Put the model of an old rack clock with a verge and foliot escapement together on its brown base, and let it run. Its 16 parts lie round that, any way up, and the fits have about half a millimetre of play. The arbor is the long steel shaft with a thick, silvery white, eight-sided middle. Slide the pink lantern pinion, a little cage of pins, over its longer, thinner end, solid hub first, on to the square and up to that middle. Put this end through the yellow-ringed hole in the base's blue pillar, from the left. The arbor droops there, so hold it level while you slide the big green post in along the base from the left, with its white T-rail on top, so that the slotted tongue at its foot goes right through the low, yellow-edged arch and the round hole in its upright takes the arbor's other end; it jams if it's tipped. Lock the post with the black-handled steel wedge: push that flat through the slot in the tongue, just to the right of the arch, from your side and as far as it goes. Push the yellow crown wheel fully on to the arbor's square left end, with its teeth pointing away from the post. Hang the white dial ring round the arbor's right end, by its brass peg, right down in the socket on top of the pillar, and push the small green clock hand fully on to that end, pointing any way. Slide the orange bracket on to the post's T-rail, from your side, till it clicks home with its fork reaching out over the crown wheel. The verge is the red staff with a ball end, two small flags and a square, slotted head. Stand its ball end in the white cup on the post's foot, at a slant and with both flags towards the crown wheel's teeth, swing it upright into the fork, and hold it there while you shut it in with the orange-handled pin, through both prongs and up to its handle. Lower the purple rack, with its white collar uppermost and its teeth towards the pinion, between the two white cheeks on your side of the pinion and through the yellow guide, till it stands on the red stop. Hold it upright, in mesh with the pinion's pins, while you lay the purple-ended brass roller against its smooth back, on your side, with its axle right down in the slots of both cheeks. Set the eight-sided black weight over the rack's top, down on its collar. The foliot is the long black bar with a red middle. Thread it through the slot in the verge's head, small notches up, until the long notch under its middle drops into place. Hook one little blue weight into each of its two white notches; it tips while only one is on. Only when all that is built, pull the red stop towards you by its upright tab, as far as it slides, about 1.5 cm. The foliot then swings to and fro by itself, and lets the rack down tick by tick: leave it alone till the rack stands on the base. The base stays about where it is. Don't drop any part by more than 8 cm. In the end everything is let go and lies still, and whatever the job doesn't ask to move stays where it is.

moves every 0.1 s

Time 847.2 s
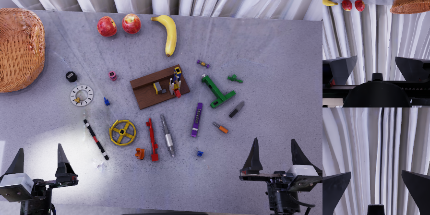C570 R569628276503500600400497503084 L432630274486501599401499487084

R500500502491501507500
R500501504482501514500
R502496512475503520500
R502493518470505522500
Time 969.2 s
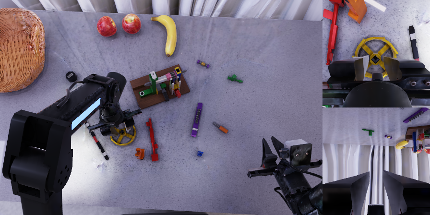C570 R573643280487540591401500486021 L469689293508597476406499466032

hold
hold
hold
L501500501500500500477
L500500501500500500477
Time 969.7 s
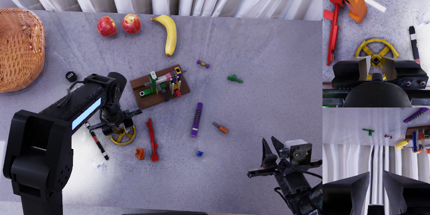C570 R573643280487540591401500486021 L469689293508597476406500466022

L500500501501500500487
L500500500501500500488
L500500500500500500488
L500500500500500500488
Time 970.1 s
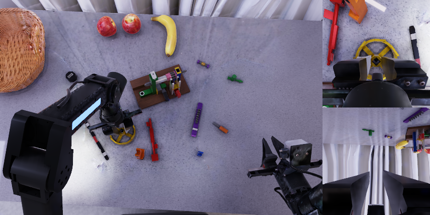C570 R573643280487540591401500486021 L469689293508597476406500466022

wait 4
L503488503501502497490
L506476505503504495490
L512471515512510486490
L518473524520516477490
L519478526526521474490
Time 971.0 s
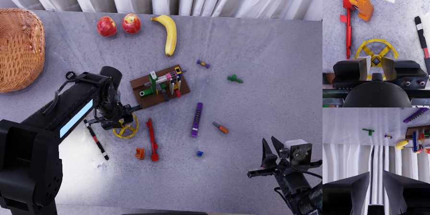C570 R573643280487540591401500486021 L473682298523597490404520480022

L517480526529522475490
L515477525532523477490
L515476525533523478490
L514475526535523481490
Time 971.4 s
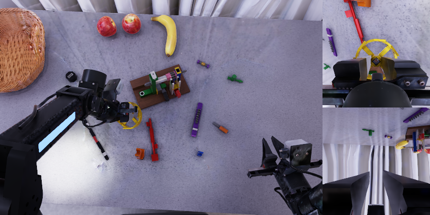C570 R573643280487540591401500486021 L477677306547587514412545516022

L514475527536523483490
L513475528538523485490
L512474528539523487490
L511475528540523489490
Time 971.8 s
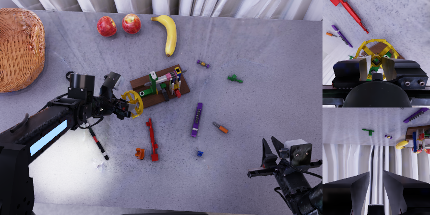C570 R573643280487540591401500486021 L479672315565568534428541555022

L510477527541523490490
L508484524541522492490
L507486522541521493490
L506487518540520495490
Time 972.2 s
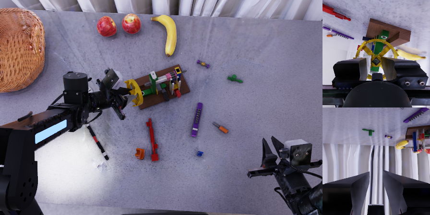C570 R573643280487540591401500486021 L481670325578545543446513583022

L506488515540519496490
L506491511536516497490
L507493508533514498490
L511499506523510499490
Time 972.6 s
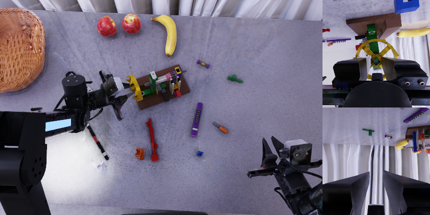C570 R573643280487540591401500486021 L482671330585528545460480589022

L514504506514507499490
L511502503507505499490
L506497500504503499490
L502493500503502499490
